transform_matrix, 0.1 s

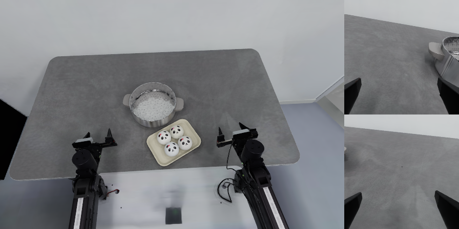R 233 -276 118, 94 13 -32, 15 -99 6, 92. L 238 309 108, 96 3 -27, 7 -99 14, 92. Camera -98 -1 855, 49 -2 -87, -5 -100 0
right matrix: 0.304 0.151 0.941 0.233 0.102 -0.987 0.125 -0.276 0.947 0.058 -0.315 0.118; gripper: 0.092
left matrix: 0.258 0.067 0.964 0.238 0.153 -0.988 0.028 0.309 0.954 0.141 -0.265 0.108; gripper: 0.092

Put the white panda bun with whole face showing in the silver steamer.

right matrix: 0.384 0.431 0.817 0.220 0.296 -0.895 0.333 -0.227 0.875 0.114 -0.471 0.110
